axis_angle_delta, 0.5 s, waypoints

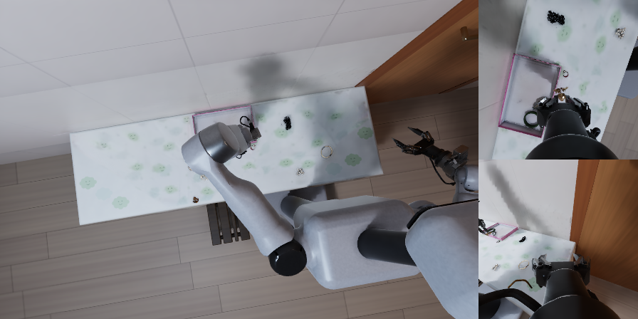R 288 -438 231, 71 33 -62, 40 -92 -3, 88. L 362 270 80, 0 0 -100, -96 -28 0, 20. Camera 212 297 1284, 8 -2 -100, -17 -99 0

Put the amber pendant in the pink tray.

left position: 5.3 1.1 -0.9; rotation: 0.03 0.01 -1.00 9.4; gripper: 1.6
